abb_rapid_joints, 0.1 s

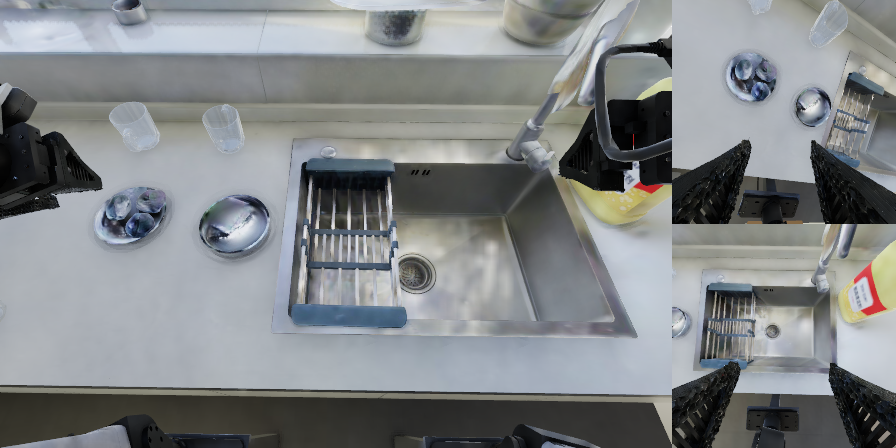R joints -13 76 100 -85 -6 -11, 270 -270 311, 49 1 -87, 0 -100 -1, 94. L joints 29 86 90 -76 17 6, 299 337 226, 39 -12 -91, 28 -93 24, 64. Camera 55 1 548, 52 1 -85, 1 -100 0
T_ROB_R: MoveAbsJ [-12.9,75.8,100.0,-85.1,-6.4,-11.3], vmax, fine, tool0;
T_ROB_R: g_MoveTo 94.0;
T_ROB_L: MoveAbsJ [28.8,85.8,89.6,-75.6,17.1,6.4], vmax, fine, tool0;
T_ROB_L: g_MoveTo 64.3;

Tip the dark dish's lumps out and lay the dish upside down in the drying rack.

T_ROB_L: MoveAbsJ [39.6,93.6,84.8,-67.0,32.1,0.5], vmax, fine, tool0;
T_ROB_L: g_MoveTo 50.8;
